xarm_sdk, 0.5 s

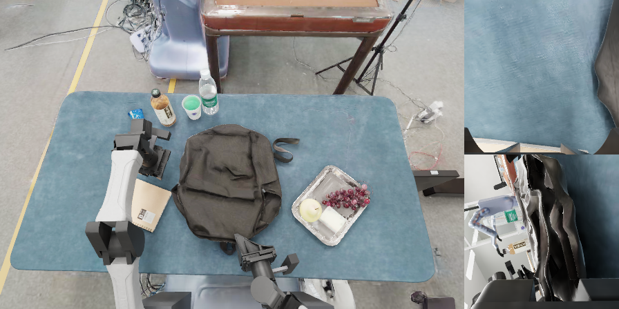R 262 -23 90, 91 25 -32, -35 11 -93, 9. L 478 270 41, 13 -1 -99, -26 -97 -3, 50. Camera 200 -17 885, 39 1 -92, -1 -100 -1
right.set_servo_cartesian([261.5, -23.0, 89.5, -108.9, 10.7, -78.4])
right.set_gripper_position(109)
left.set_servo_cartesian([478.3, 270.3, 41.1, -178.4, -7.4, -15.2])
left.set_gripper_position(573)

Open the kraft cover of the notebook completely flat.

right.set_servo_cartesian([262.3, -22.0, 91.5, -108.6, 11.3, -78.3])
right.set_gripper_position(0)
left.set_servo_cartesian([472.0, 276.6, 18.2, -181.0, -6.8, -15.9])
left.set_gripper_position(569)
